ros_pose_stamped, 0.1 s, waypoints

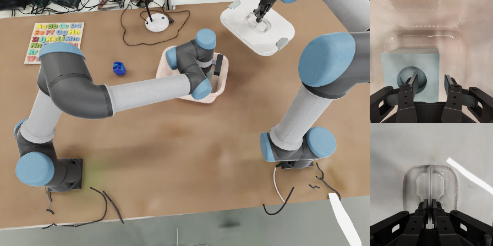R 595 -422 243, 0 1 -100, 59 -81 -1, 5. L 386 -137 96, -1 0 -100, -95 31 0, 42. Camera -154 -15 1024, 33 -2 -94, -9 -100 -1
right_pose: {position: {x: 0.5947, y: -0.4224, z: 0.2430}, orientation: {x: -0.951, y: -0.308, z: 0.000, w: 0.003}}
right_gripper: {position: 0.0053}
left_pose: {position: {x: 0.3864, y: -0.1368, z: 0.0961}, orientation: {x: 0.588, y: -0.809, z: -0.001, w: 0.003}}
left_gripper: {position: 0.0416}

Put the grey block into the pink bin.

right_pose: {position: {x: 0.5948, y: -0.4228, z: 0.2430}, orientation: {x: -0.951, y: -0.308, z: 0.000, w: 0.003}}
right_gripper: {position: 0.0000}
left_pose: {position: {x: 0.3861, y: -0.1365, z: 0.1242}, orientation: {x: 0.587, y: -0.810, z: -0.002, w: 0.003}}
left_gripper: {position: 0.0436}
